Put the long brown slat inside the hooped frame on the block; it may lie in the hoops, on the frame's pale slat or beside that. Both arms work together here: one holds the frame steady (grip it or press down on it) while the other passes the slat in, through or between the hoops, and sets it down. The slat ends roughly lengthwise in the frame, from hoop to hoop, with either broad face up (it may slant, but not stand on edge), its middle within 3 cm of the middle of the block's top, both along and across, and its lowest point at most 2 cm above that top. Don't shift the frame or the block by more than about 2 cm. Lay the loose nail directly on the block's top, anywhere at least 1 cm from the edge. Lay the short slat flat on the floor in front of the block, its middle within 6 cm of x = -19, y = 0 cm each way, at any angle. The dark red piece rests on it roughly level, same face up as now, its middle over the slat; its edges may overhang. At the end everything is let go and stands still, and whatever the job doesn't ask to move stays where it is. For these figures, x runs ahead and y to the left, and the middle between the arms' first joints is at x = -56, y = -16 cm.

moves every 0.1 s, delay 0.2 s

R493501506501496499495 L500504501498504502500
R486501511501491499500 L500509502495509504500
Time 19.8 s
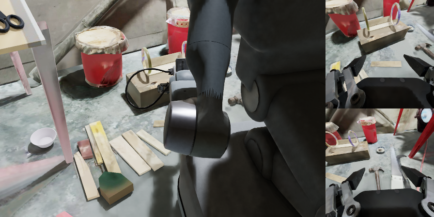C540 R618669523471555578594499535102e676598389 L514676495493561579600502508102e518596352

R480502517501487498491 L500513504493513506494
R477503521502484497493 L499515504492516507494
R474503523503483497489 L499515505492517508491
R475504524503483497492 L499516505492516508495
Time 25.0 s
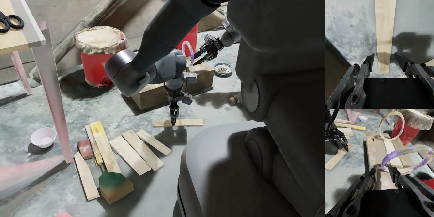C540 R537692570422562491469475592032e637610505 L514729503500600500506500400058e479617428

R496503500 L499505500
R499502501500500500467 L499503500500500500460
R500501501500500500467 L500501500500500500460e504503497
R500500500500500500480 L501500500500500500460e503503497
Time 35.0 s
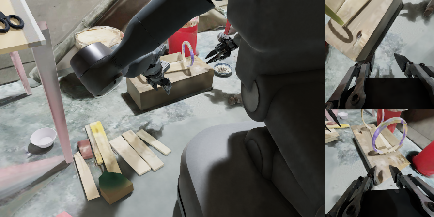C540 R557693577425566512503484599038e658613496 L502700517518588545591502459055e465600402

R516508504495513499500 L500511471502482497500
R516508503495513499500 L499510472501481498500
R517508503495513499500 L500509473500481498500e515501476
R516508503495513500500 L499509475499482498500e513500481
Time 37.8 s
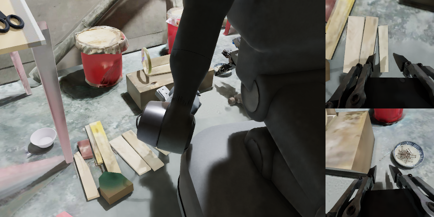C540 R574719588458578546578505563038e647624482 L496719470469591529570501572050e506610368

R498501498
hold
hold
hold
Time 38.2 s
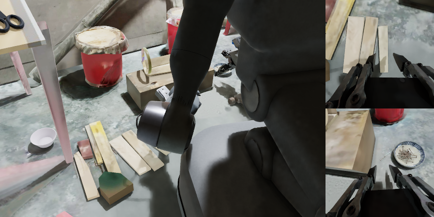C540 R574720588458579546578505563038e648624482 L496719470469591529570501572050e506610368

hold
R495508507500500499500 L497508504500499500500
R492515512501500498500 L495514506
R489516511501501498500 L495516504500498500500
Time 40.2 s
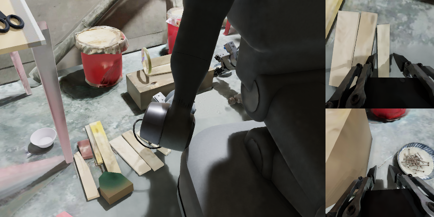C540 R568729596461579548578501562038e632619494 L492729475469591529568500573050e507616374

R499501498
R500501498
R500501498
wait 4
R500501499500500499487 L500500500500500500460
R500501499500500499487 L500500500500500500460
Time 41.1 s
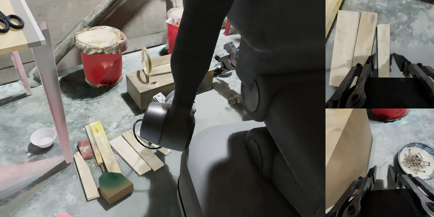C540 R568729596461579548578501562038e632619494 L492730475469591529568500573050e507616374

R500501499500500500491 L500500500500500500461
L500500500500500500468
L500500500500500500468
L500500500500500500468
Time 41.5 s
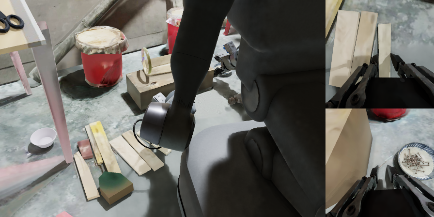C540 R568729596462579548578500562026e632619494 L492730475469591529568500573032e507616374

hold
R500501500500500500489
R500501500500500500489
R500501499500500500486
R499501499500500500492
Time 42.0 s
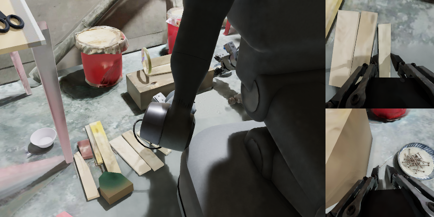C540 R568729596462579548578500562018e632619494 L492730475469591529568500573032e507616374

R499501500500500500486
R500501500500500500489
R502501501
R502500501
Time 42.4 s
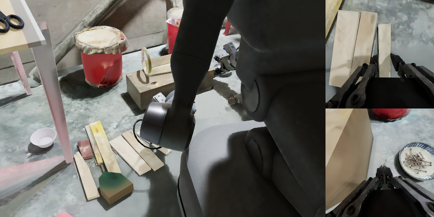C540 R568730595461579548578501562004e632619493 L492730475469591529568500573032e507616374

R502500501
R502500501
R502500501
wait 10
R505489495 L501493502
R509478489 L503485504
R502464492 L506482509501503500490
R491455498502499502496 L507482512501505500490
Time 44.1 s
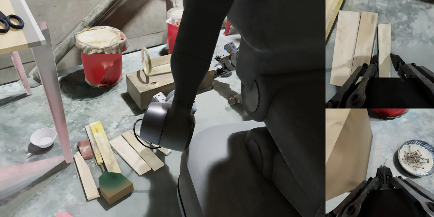C540 R572728592464581547579500562004e637621491 L493728475469591528568501573032e507615374

R488454502502499503496 L507484511500506500490
R491457503502500503496 L508485511500506500490
R495463502e521495501 L507488510501505500490
R494467502e519493504 L506489510501504500490
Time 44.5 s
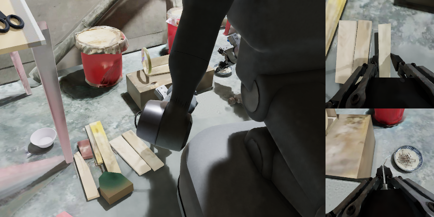C540 R572714590463580547579500562004e648622486 L495722478471591530574501568032e505614374

R495472503 L505491508500504500490
R493478503 L503493507
R495481503 L502494506501502500490
R497484503 L503495505
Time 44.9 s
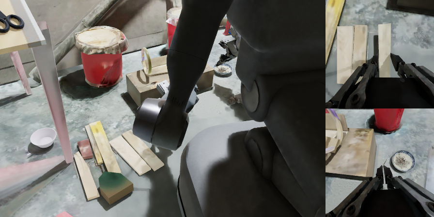C540 R571705589462580547579501562004e654621486 L497719481473591532577501564032e503614374

R497484504e510493508 L503495505501502500490
R496485503e511491510 L503496504e491498503
R497485505 L502495504500502500490e489498504
R494484503 L502495505
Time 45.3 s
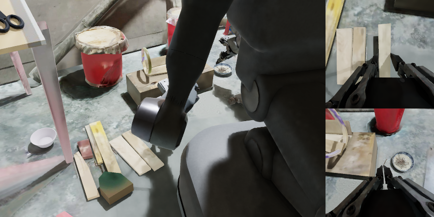C540 R572702589463580547579501561004e656620487 L498718481473591533578500563032e502614374

R495485503 L503495506500502500490
R497488504e506494506 L502497504
R497492504e505494506 L501497503
R497493505 L500498502
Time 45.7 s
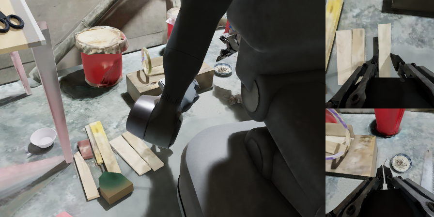C540 R571700588462580547579501561004e658619488 L499717482474591533579501561032e500613375

R495493504 L500498502
R496493504
R496493504 L500499501
R497494503 L500499501
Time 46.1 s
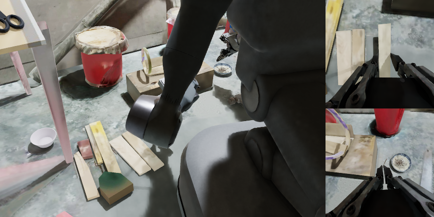C540 R571699589462580547579501562004e659618489 L499717483474591533580501561032e500613375

R498497502
R500498501
hold
hold
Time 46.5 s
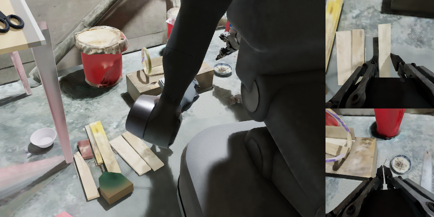C540 R570698589462579548579501562004e659617489 L499716483474591533580501561032e500614376

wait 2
R491501496 L508503511
R483501492 L517506521
R475501487 L524509527
R475502486e492499505 L523510527
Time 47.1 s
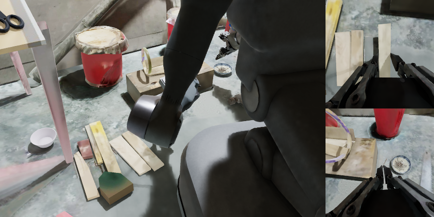C540 R567698589462579548579501561004e658618489 L502717487474591533579501561032e502617379

R476503487e493497508 L522509526
R477501490 L522510526
R477501489 L523510526e507514529
R479502489 L521510525e503512529
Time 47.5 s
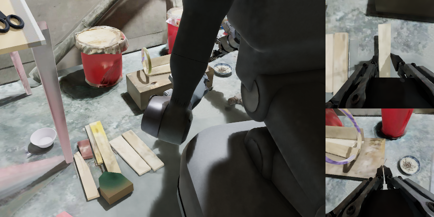C540 R558698584462579548579501561004e654618490 L510720498474591534579500561032e508624389

R487503492e497495509 L513506516
R492506494e500492513 L511508511
R497507499 L510511510
R496508498 L511510511e499504517
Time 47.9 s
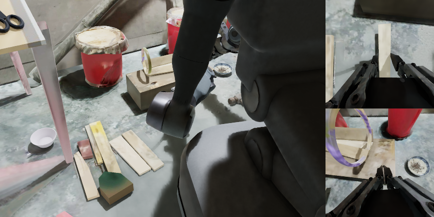C540 R552699581461579548579502561004e651618491 L516723506474591533580501561032e510628398

R495506497 L508509508e495502515
R495504498e500493511 L505507507
R498504499e502490513 L503505503
R502504501 L503506501
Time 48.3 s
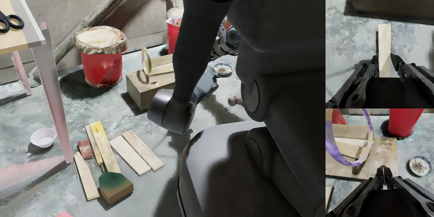C540 R549701579461579547579502561004e650617493 L520726510474591533580500561032e510629403

R502505501 L503508500
R500505500 L503509500e493500507
R499505500e500493509 L503509501e492499508
R498504499e500492511 L499507501
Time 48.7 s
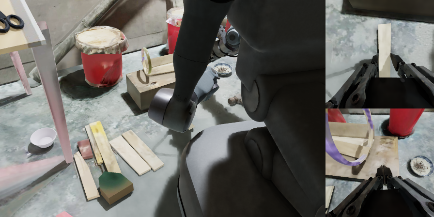C540 R550703580462579548579501561004e651615496 L521728511475591533579500561032e510630405

R502502502501499498514 L500505499500500500518
R502502501500500499510 L501503499500500500518
R501501500500500499507 L501502498500500500516
L500502498500500500505
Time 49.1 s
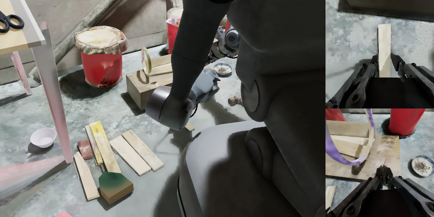C540 R549703579462579548579501562013e650613498 L521729512474591534579500561044e509630407

L500502498
L500502498
L500502498
hold
hold
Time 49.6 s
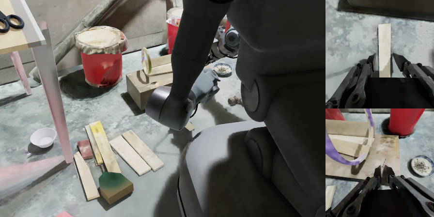C540 R550704579462579548579500562013e651613498 L521729511474590534579500561049e508629406

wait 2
R505486496 L497486499
R509473492 L495473497
R520463487500500501521 L480466492501500500507
R529461481500499502521e548483496 L467467485502501500507
R526470484501499501525e541480501 L460479482503501502505
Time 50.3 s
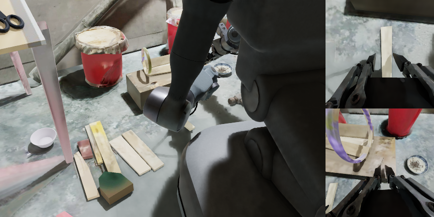C540 R554695577463580548579500562019e658611498 L518722509475591534580500560051e504627402

R515478489501499501514 L467489485504502502500
R508482489500499501508 L470495483503503502500
R507490495 L480496490
R501497497e506486511 L480497491502501501500
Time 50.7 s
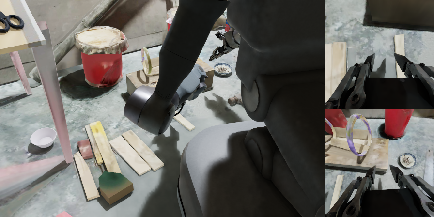C540 R564686572462579548579500562044e670605498 L503717501473588538582500558055e494620393

R499500498e504484514 L476496489504502501500
R502498502 L464497482503502503500
L480498489
L480498490502502501500
